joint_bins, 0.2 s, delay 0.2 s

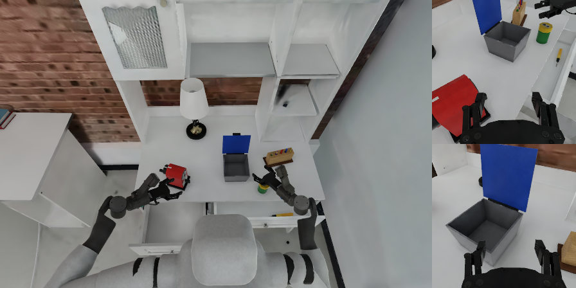R joints -13 32 12 -119 26 31 31, 462 -217 142, 80 53 -27, 55 -84 1, 71. L joints 57 74 -44 -124 -63 10 -36, 367 189 188, 50 -79 -37, -85 -53 0, 69. Camera -96 25 1195, 57 -2 -82, -2 -100 1

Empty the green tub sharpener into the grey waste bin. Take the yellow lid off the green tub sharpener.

112 131 140 132 129 115 141 255 128 128 128 128 128 128 128 247
